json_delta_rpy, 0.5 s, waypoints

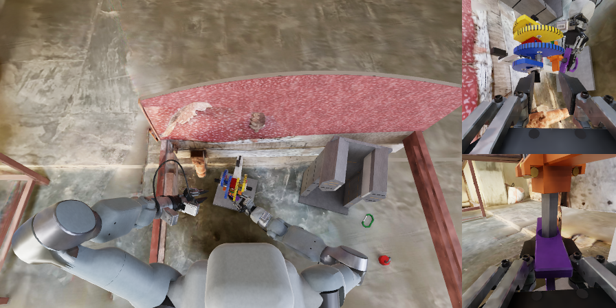R 428 35 224, 64 77 -8, 77 -64 -1, 22. L 351 127 465, 38 -66 -65, -72 24 -66, 30. Camera 53 30 1549, 40 -1 -91, -1 -100 0

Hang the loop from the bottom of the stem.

{"right": {"position": {"x": -4.0, "y": -0.2, "z": 0.8}, "rotation": {"roll": 0.0, "pitch": -0.2, "yaw": 21.7}, "grip": 0.00}, "left": {"position": {"x": -0.1, "y": 0.0, "z": -0.1}}}
